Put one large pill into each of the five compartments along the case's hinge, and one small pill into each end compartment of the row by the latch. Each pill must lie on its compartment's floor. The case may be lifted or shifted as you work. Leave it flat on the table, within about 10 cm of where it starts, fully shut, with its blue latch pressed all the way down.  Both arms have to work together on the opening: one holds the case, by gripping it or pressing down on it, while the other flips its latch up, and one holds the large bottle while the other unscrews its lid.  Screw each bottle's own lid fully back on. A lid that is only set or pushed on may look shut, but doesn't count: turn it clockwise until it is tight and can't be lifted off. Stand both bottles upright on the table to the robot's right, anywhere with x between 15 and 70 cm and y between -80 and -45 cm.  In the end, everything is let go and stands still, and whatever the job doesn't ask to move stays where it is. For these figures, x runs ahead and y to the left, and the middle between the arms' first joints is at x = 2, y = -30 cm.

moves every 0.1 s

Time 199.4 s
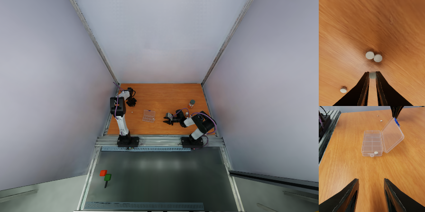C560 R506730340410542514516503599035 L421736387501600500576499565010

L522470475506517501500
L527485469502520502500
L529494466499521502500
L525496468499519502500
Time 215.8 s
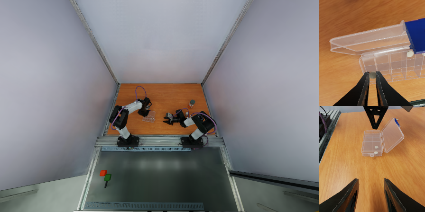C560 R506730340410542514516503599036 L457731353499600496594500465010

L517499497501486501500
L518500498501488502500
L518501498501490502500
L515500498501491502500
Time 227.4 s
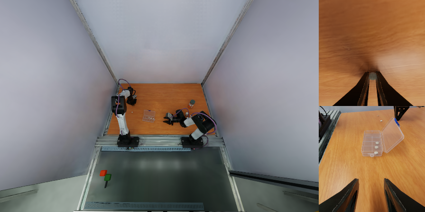C560 R506730340410542514516503599036 L419741393500600499599500486010

L499484500504499501507
L500466499508500501500
L508463487508500501500
L516461475507500501500
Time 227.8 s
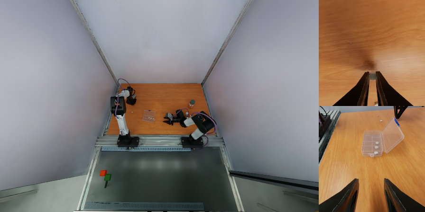C560 R506730340410542514516503599036 L419737391500600502599501486010

L521468472505500501500
L526481468502500501500
L528491465499499501500
L526495462498498501500
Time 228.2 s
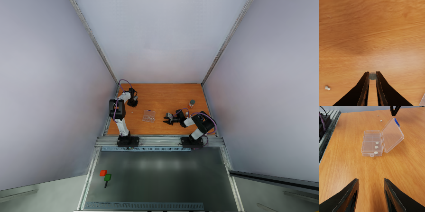C560 R506730340410542514516503599036 L426732381500600502598501483010

L525493462499497501500
L525491463500497501500
L525491464500497501500
L526492463499497501500
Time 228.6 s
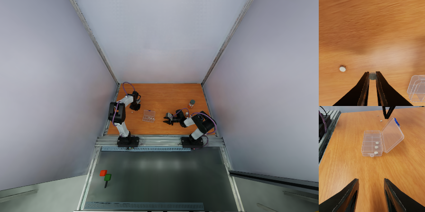C560 R506730340410542514516503599036 L434732370500600499598500481010

L526494462498496501500
L524496461498496501500
L529495464498496501500
L532495468499496500500
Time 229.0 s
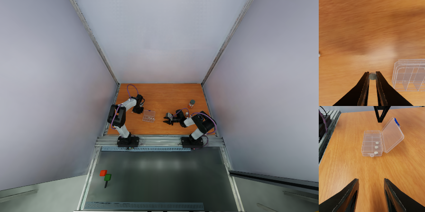C560 R506730340410542514516503599036 L444731360499600497598500480010

L533495473499496500500
L522496478499496500500
L518498484499495501500
L515499487498495501500
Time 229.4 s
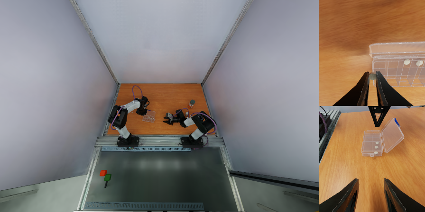C560 R506730340410542514516503599036 L452731356499600497598500480010

L516500489498495501500
L516501490498497502500
L514501492498497502500
L511500495498497502500
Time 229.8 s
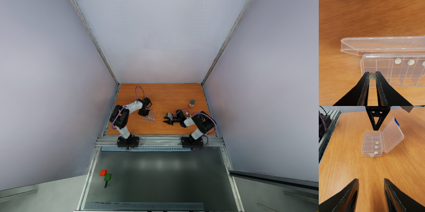C560 R506730340410542514516503599036 L457732354498600496598501480010

L510498497499497501500
L510498497499497501500
L510499496
L509499496
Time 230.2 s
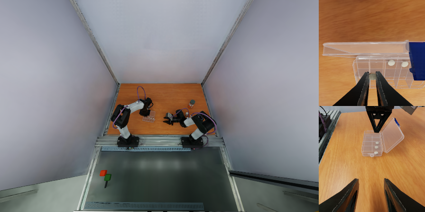C560 R506730340410542514516503599036 L459733354498600496598501481010

L506498496
L503497497
L502496497
L502496498
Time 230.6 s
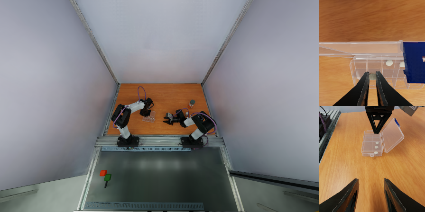C560 R506730340410542514516503599036 L460733353498600495598501482010

L502496498
L502496498
L502497497
L501497497
L501497497
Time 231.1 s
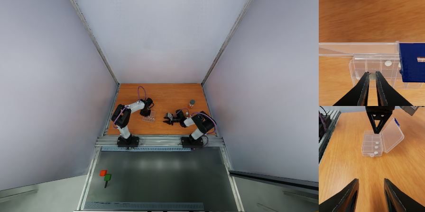C560 R506730340410542514516503599036 L461733353498600496598501482010

L501497498
L500497498
L501497498
L500498497
L500498497
L500498497
L500498497
L500498497
L500498497
L501498498
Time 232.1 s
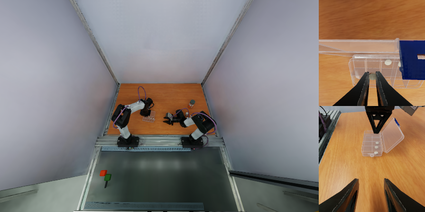C560 R506730340410542514516503599036 L461733353498600495599502483010

L500498499
L500498500
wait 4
L500502501499500500500
L501506502498501501500
L500509502497501502500
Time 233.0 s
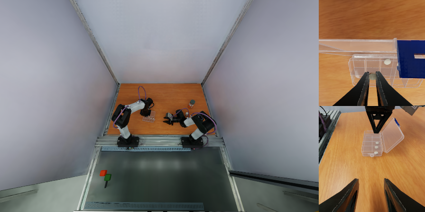C560 R506730340410542514516503599036 L461733353497600495599502483010

L500513501496502503500
L499511499496501502500
L499507499
L499504499499501501515
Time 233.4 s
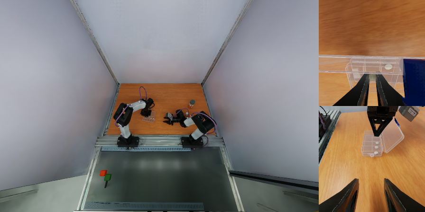C560 R506730340410542514516503599036 L461735353496600492598503483012

L499502499499501500515
L499503499499501500511
L499503499
L499503499
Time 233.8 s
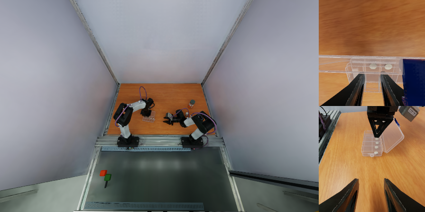C560 R506730340410542514516503599036 L461735353496600492598503483024

L499503499
L488491501504501498500
L478480502510501495500
L465481504511501495500
L456484508512500495500
L457494511510501497500
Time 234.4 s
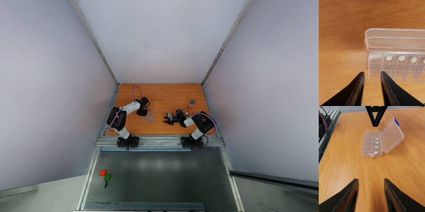C560 R506730340410542514516503599036 L453729354500600499599500485024

L456503511506499499500
L457504512505497500500
L459502514505495499500
L458501514505493500500
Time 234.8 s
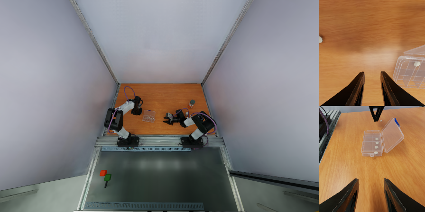C560 R506730340410542514516503599036 L438730357501600502600500493024

L460501514504492500500
L462501513503492500500
L473501510503495500500
L478505510501498500500
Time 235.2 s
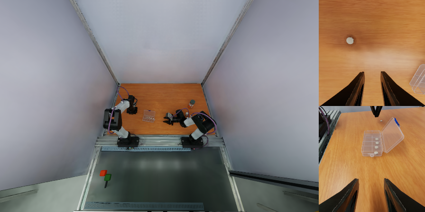C560 R506730340410542514516503599036 L427730360500600503600500503024

L483508511500500501500
L482509512
L483507512500500501500
L485505512
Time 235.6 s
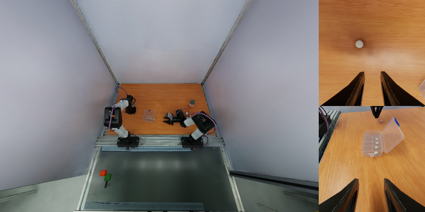C560 R506730340410542514516503599036 L423733361500600500600500505024

L487504512501500500500
L488504510
L489504509
L489504508501500500500
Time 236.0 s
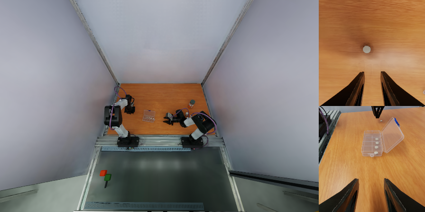C560 R506730340410542514516503599036 L421734362500600499600500506024

L490503508
L492502508
L494501507
L496500506
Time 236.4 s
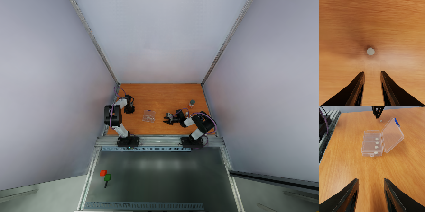C560 R506730340410542514516503599036 L419735363500600498600500506024

L496501506
L496501506
L496501506
L496501506
L496501506
L496501506
L496500505
L497500504
L499499503
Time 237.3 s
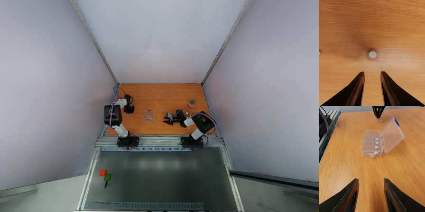C560 R506730340410542514516503599036 L418735364500600500600500506024

hold
hold
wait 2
L500501504500506501500
L500502509500512501500
